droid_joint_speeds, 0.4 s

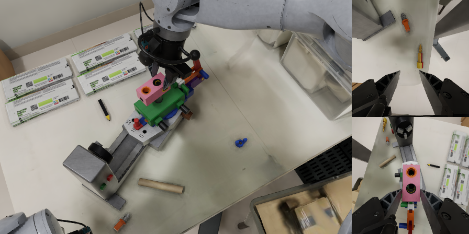R joints 17 -58 -32 -70 41 11 70, 492 -130 210, -5 26 -96, 97 25 2, 36. L joints -16 -26 48 -131 -35 59 -29, 253 223 80, 5 6 -100, -100 -7 -5, 44. Camera 117 23 809, 41 -21 -89, -47 -89 0

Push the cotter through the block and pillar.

[0.00, 0.00, 0.00, 0.00, 0.00, 0.00, 0.00, 1.00, 0.08, 0.00, 0.06, -0.04, -0.06, 0.00, 0.20, 0.46]
